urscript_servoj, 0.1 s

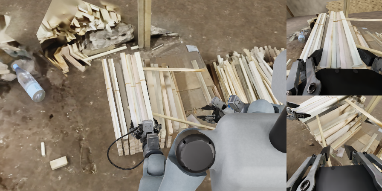R joints -27 50 -48 115 47 -38 14, 372 90 272, 39 61 -68, 87 -48 7, 46. L joints 114 -69 -35 -120 -23 2 -18, 339 349 269, 89 19 -41, 19 -98 -4, 92. Camera -343 343 1507, 55 0 -84, 0 -100 0
servoj([-0.4676, 0.8793, -0.8364, 2.0138, 0.8288, -0.6674, 0.2505]) # right
rq_move(139) # right
servoj([1.9828, -1.1992, -0.6136, -2.0991, -0.4028, 0.0393, -0.3158]) # left
rq_move(23) # left

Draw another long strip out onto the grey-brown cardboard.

servoj([-0.3197, 0.8791, -0.9904, 2.0004, 0.7654, -0.6013, 0.1106]) # right
rq_move(137) # right
rq_move(117) # left
